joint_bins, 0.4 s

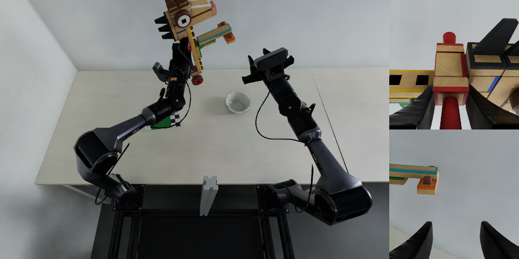R joints 18 66 -59 45 2 -61, 382 -186 446, 96 28 -7, 29 -91 28, 47. L joints -46 90 -72 -58 -44 -44, 427 58 450, 97 -15 20, -17 19 97, 31. Camera -170 16 934, 48 1 -88, 2 -100 0

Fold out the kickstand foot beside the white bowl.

88 110 136 125 112 123 120 160 156 117 187 152 90 0
